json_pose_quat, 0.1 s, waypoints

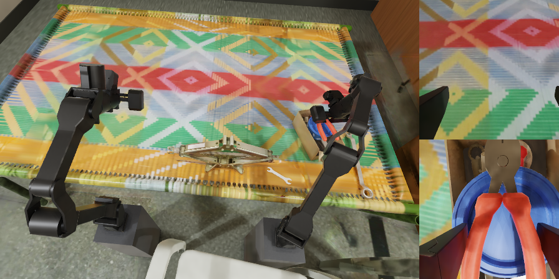R 444 -459 131, 19 16 -97, 22 -97 -11, 52. L 348 298 300, 78 1 -62, 0 -100 -1, 86. Camera -160 -27 885, 53 3 -85, 9 -100 2
{"right": {"position": [0.444, -0.459, 0.131], "rotation": [0.068, -0.987, -0.103, -0.103], "gripper": 0.052}, "left": {"position": [0.348, 0.298, 0.300], "rotation": [0.004, -0.901, 0.000, -0.435], "gripper": 0.086}}

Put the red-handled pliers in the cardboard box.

{"right": {"position": [0.444, -0.459, 0.126], "rotation": [0.068, -0.987, -0.104, -0.105], "gripper": 0.011}, "left": {"rotation": [0.004, -0.900, 0.000, -0.435]}}
